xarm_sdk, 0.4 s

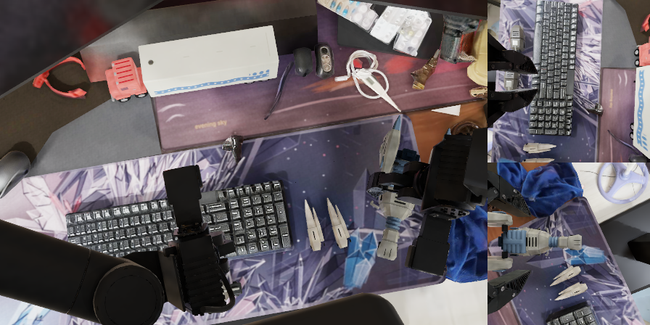R 263 -242 98, 2 1 -100, 41 91 2, 92. L 241 91 124, 21 1 -98, 4 -100 0, 29. Camera 167 36 1088, 19 -3 -98, -17 -99 0
right.set_servo_cartesian([262.6, -241.7, 98.3, 179.0, 0.7, 155.5])
right.set_gripper_position(725)
left.set_servo_cartesian([241.0, 90.8, 123.7, -179.9, -12.0, 2.1])
left.set_gripper_position(227)

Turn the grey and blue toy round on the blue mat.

right.set_servo_cartesian([256.9, -241.4, 40.3, 179.7, 0.2, 155.7])
right.set_gripper_position(722)
left.set_servo_cartesian([240.9, 90.9, 123.6, -179.9, -12.0, 2.1])
left.set_gripper_position(229)
